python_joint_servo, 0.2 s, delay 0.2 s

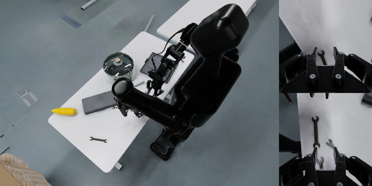R joints 83 -13 -25 93 -97 15 4, 281 21 79, 5 53 -85, 100 -7 1, 40. L joints -104 19 55 -106 -63 15 10, 277 192 74, 6 -8 -100, 96 -28 8, 43. Camera -53 507 1113, 34 -37 -86, -75 -66 -1
right.servo_j([1.449, -0.234, -0.431, 1.623, -1.690, 0.268, 0.062])
right.gripper.move(0.040)
left.servo_j([-1.820, 0.336, 0.961, -1.844, -1.098, 0.267, 0.169])
left.gripper.move(0.043)

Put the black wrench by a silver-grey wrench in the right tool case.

right.servo_j([1.422, -0.055, -0.399, 1.513, -1.666, 0.300, 0.044])
right.gripper.move(0.041)
left.servo_j([-1.871, 0.414, 1.101, -1.848, -0.862, 0.153, 0.189])
left.gripper.move(0.044)
